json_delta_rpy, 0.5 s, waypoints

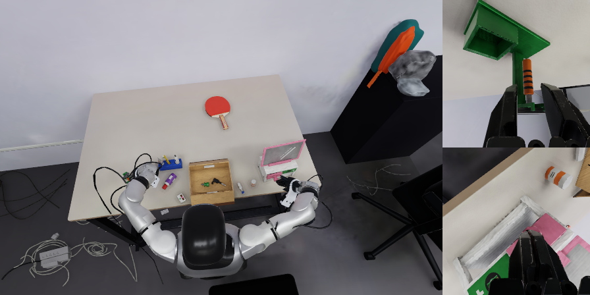R 287 -313 72, 53 45 -72, 15 78 61, 0. L 344 346 74, 20 62 -76, -95 31 1, 23. Camera -134 -40 1051, 54 -2 -84, -5 -100 -1

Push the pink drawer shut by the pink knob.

{"right": {"position": {"x": 12.4, "y": 2.3, "z": 3.9}, "rotation": {"roll": 0.4, "pitch": -1.1, "yaw": -0.1}}, "left": {"position": {"x": 0.1, "y": -0.1, "z": 0.1}, "grip": 0.29}}
